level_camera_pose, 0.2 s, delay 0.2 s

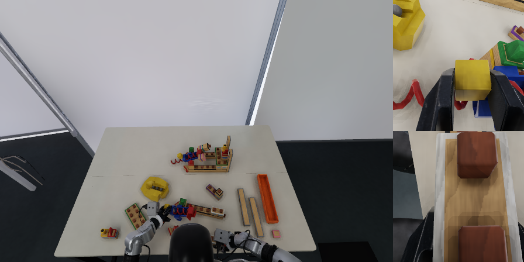R 82 996 216, -70 70 14, 20 1 98, 31. L -138 929 352, 39 48 79, 90 -39 -20, 24. Camera 1015, 0 74 67, 100 0 0
R520749304430570514520501598031 L465732338539548579590461480024

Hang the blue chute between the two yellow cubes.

R520748308430570515522500598019 L465732338538548579590461480009
